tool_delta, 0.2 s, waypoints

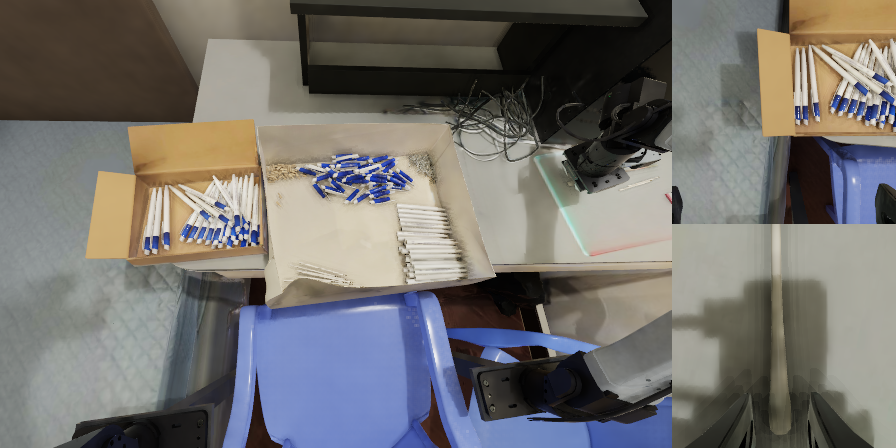R 579 510 301, 46 88 11, 25 -1 -97, 29. L -361 233 86, -5 89 45, 99 -1 12, 98. Camera 530, 5 94 34, 100 -5 0

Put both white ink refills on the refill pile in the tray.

R503503499500500500501 L500500500
